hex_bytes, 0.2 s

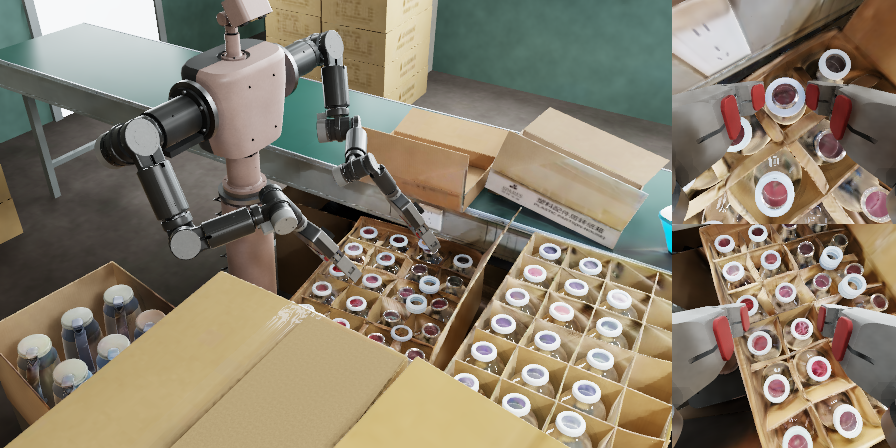R 17 1205 1542, 43 82 37, 64 1 -77, 106. L 305 1282 1770, 49 84 23, 41 2 -91, 55. Camera 1319, 0 56 83, 100 0 0

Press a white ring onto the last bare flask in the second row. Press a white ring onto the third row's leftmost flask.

80080080080080080000C8067FF7FD8008008007E3
